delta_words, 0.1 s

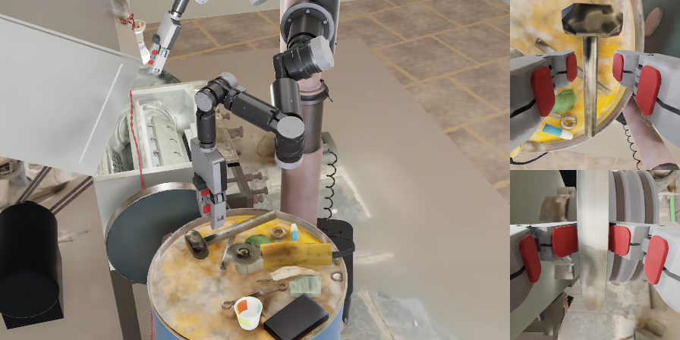R -442 1302 2355, -45 88 -11, -23 0 97, 15. L -130 1279 1418, 0 100 1, -47 -1 88, 55. Base. Head 14 58. Camera 1378, 0 61 79, 100 0 0

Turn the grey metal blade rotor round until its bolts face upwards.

R left 1 up 2 near 2 tipaway 0 open 7 L close 1 B500500500 E500501
